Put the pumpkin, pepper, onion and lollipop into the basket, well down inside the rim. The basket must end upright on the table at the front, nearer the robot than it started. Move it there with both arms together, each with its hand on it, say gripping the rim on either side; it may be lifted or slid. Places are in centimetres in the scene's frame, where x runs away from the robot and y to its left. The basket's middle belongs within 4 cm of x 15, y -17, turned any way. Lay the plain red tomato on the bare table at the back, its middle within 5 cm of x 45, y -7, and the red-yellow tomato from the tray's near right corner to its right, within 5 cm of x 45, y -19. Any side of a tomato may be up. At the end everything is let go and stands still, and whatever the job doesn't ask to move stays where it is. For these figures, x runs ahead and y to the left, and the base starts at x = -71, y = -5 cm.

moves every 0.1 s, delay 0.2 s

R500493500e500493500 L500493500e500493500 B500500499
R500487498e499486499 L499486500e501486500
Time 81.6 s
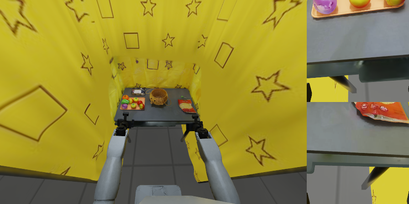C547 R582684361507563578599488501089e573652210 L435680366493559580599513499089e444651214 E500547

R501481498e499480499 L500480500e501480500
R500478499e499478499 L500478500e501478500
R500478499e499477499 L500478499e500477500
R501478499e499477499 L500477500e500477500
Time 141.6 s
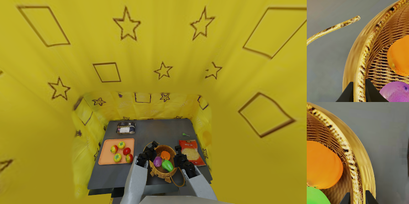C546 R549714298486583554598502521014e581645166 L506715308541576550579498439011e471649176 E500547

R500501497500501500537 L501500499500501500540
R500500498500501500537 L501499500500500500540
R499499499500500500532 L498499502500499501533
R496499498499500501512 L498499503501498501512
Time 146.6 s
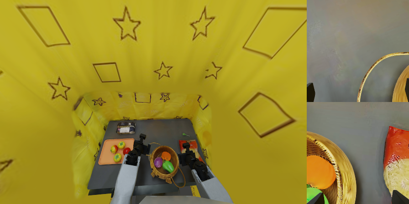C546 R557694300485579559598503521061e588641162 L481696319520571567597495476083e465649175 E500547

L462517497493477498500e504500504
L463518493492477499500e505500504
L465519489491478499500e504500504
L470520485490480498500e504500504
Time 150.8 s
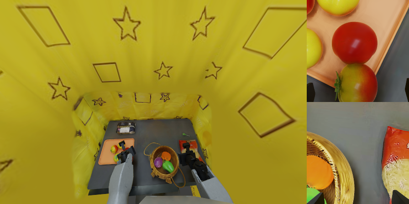C546 R557695301486579560597501522061e589642163 L447716304479590537586499552083e469650178 E500547

R507504529505494496500e499509521
R508505533505494496500e499510525
R508507535505492495500e499510528
R510508538505491494500e498511531
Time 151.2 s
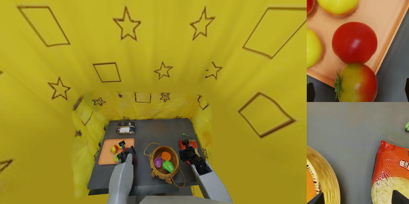C546 R560698310485576563595494530061e589645170 L447716304479590537586499552083e469650178 E500547

R510508539504490493500e498510533
R509509539503489493500e498510536
R510509539502488492500e497509538
R512510538501487491500e497508539
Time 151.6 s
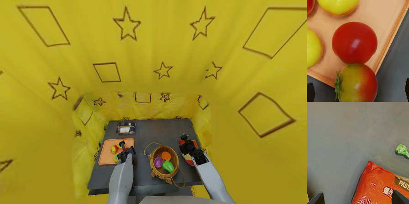C546 R564702324483574565588483544061e589649182 L447716304479590537586499552083e469650178 E500547

R513511537500487491500e497507540
R513512535498487491500e498506541
R515512531496487491500e498504541
R516512529494488491500e498503541
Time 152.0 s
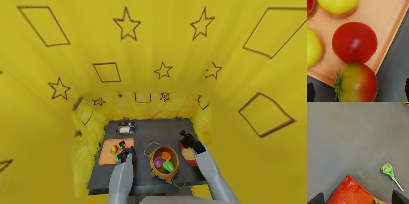C546 R570708337481578560575472560061e588652196 L447716304479590537586499552083e469650178 E500547

R518511526493489491500e497501540
R518511523492489491500e497500539
R519508520492489491500e497499537
R518508516491490492500e498498534
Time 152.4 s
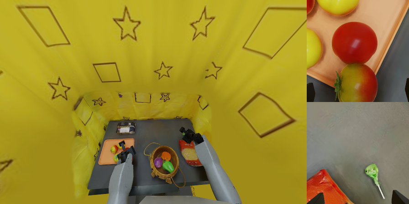C546 R578714345483586549559469575061e588653211 L447716304479590537586499552083e469650178 E500547

R518506514491492492500e498497532
R517504511491493493500e498496529
R515502509492494494500e498496526
R513501507493495495500e498496522
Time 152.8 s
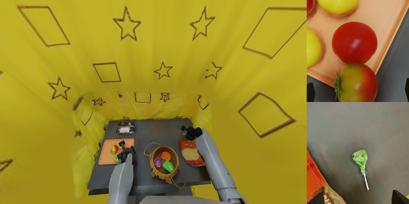C546 R587719349489593535545474585061e588653222 L447716304479590537586499552083e469650178 E500547

R510501505494497496500e498496518
R506499504495498498500e498497514
R502499503497499499500e498498509
R499498503e498498505
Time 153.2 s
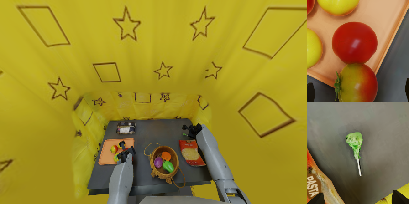C546 R592720351494596526539479590061e587652229 L447716304479590537586499552083e469650178 E500547

R497499501
R496499500
R497499500
R498499500
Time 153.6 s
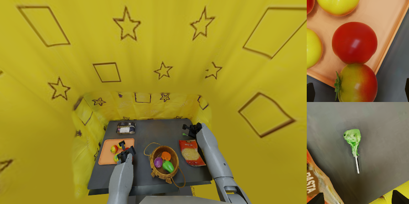C546 R593719351494597525539479590061e587652231 L447716304479590537586499552083e469650178 E500547

hold
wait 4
R497508503 L497508504
R494517507 L493516509
R491529511 L488528515
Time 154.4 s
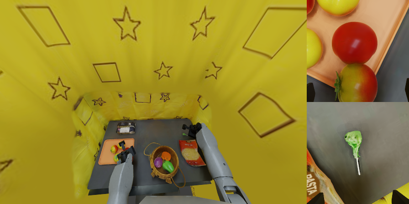C546 R592720351494597524539480590061e586651232 L447717304479591537586499552083e468650179 E500547

R488536513 L484533520e472505524
R490535512 L485533519e472505524
R493531510 L485528517
R497522508 L489520512
